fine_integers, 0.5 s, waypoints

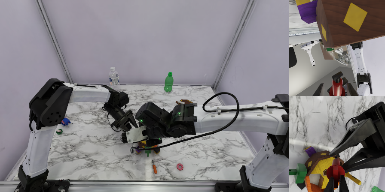R 172 7 167, 44 44 -78, 78 23 58, 5. L 202 35 133, -61 -72 -32, 68 -69 26, 33. Camera -174 1 659, 77 -1 -64, 0 -100 1
17239,739,16655,15906,23646,9830,525,20233,3530,13336,20459,6252,-12914,3340

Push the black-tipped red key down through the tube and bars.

17374,1337,17359,16015,23510,10387,0,20934,4456,13731,20487,6272,-12924,3398
